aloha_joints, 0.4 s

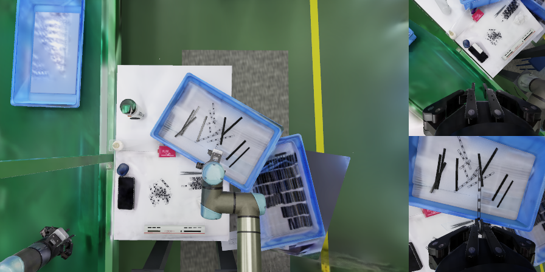R joints 87 -70 93 -112 -89 -165, 606 -101 156, -2 1 -100, -30 -96 0, 7. L joints 104 -101 98 -88 -90 240, 369 440 349, 0 1 -100, -72 -70 0, 23. Camera 707 -73 1323, 4 0 -100, 0 -100 0
[1.808, -1.757, 1.705, -1.527, -1.562, 4.192, 0.26, 1.522, -1.222, 1.614, -1.948, -1.560, -2.875, 0.08]

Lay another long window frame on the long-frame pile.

[1.808, -1.757, 1.705, -1.527, -1.562, 4.192, 0.26, 1.592, -1.355, 1.792, -1.995, -1.522, -2.041, 0.07]
